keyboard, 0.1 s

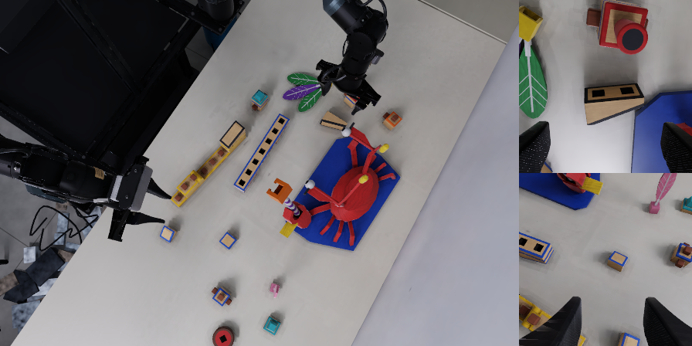R -198 741 89, 64 74 -21, -23 -7 -97, 42. L 203 863 373, -2 98 -17, 79 -9 -61, 83. Camera 964, 0 98 21, 100 0 0

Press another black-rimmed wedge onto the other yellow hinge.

R> a4 s2 e1 l1 L> d3 f5 s2 q1
